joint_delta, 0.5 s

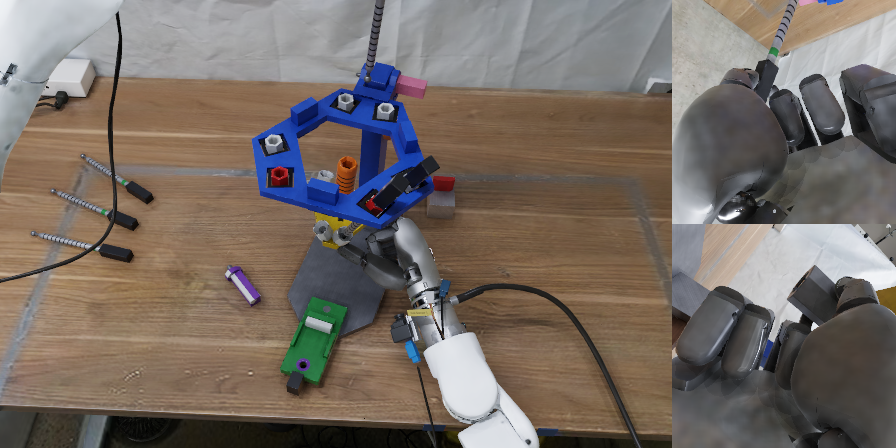R joints -60 -15 -24 -84 -5 29 -9, 531 28 162, 27 96 1, -96 27 0, 31, tips -31 -146 235, -29 -189 237, -7 -141 131, 15 -145 126, 32 -144 124. L joints -10 34 34 -110 2 42 -53, 594 -12 531, -4 -64 -77, 100 -9 2, 15, tips -46 149 235, -45 171 235, -18 134 146, 1 139 144, 16 150 121. Camera 2 10 853, 61 3 -79, 5 -100 1

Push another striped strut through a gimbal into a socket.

R500500500500500500500469t500501500i500501500l500500500 L554472491498498501548485i500500500
